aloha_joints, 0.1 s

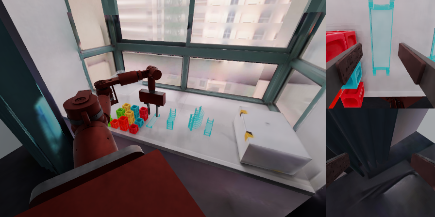R joints 113 -77 -85 -78 17 53 -9, 613 -404 -99, 76 1 -65, 1 -100 0, 94. L joints -1 15 -4 -81 -89 94 -43, 398 702 63, 1 1 -100, 61 -79 0, 52. Torso joints 480. Base. Head 58 33. Camera 78 45 589, 43 71 -55, 86 -52 0
[-0.012, 0.255, -0.071, -1.410, -1.554, 1.644, -0.755, 0.56, 1.964, -1.350, -1.491, -1.367, 0.301, 0.925, -0.165, 1.00, 0.480, 0.000, 0.000, 0.000, 1.019, 0.573]

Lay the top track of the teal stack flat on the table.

[-0.040, 0.259, -0.081, -1.406, -1.554, 1.684, -0.754, 0.74, 1.964, -1.350, -1.491, -1.367, 0.301, 0.925, -0.165, 1.00, 0.480, 0.000, 0.000, 0.000, 1.017, 0.573]
